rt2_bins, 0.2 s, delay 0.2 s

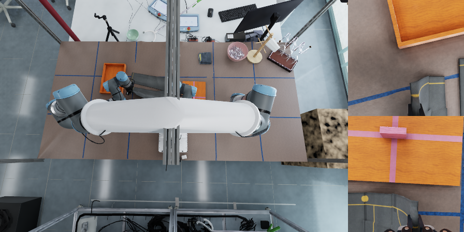R 335 -27 98, -1 0 -100, -100 -2 1, 12. L 409 385 84, 0 0 -100, 96 -26 0, 12. Camera -175 -30 1576, 23 1 -97, 1 -100 -1

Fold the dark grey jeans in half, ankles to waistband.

0 137 128 135 128 130 129 254 136 128 134 128 131 129 254
